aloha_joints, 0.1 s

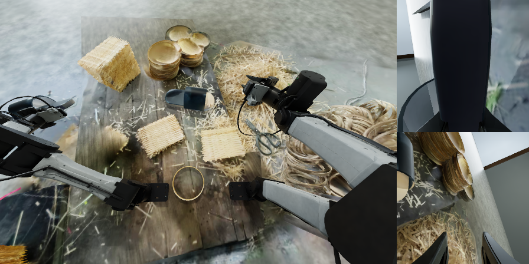R joints -12 81 40 23 -45 -77, 403 -192 282, 80 55 -21, 40 -25 88, 34. L joints 63 154 122 -7 39 112, 391 770 107, 84 26 -48, -44 -21 -88, 18. Camera 57 7 631, 36 -1 -93, -1 -100 1
[1.104, 2.681, 2.132, -0.113, 0.684, 1.960, 0.18, -0.204, 1.411, 0.703, 0.402, -0.786, -1.343, 0.35]

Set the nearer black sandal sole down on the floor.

[1.105, 2.719, 2.179, -0.113, 0.692, 1.961, 0.00, -0.204, 1.411, 0.703, 0.402, -0.786, -1.343, 0.36]
